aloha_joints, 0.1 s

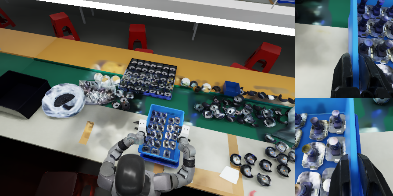R joints -25 -47 -24 -11 81 71 -38, 345 -289 169, 82 -11 -57, -18 -98 -7, 11. L joints -62 11 -35 -2 -90 44 80, 362 -38 171, 79 -20 -57, -18 -98 9, 11. Camera -130 -46 1120, 62 0 -79, 5 -100 3
[-1.083, 0.189, -0.612, -0.036, -1.574, 0.766, 1.405, 0.13, -0.430, -0.814, -0.415, -0.196, 1.415, 1.237, -0.664, 0.14]

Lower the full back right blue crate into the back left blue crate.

[-1.088, 0.165, -0.649, -0.044, -1.542, 0.765, 1.408, 0.00, -0.407, -0.836, -0.435, -0.180, 1.400, 1.233, -0.630, 0.00]
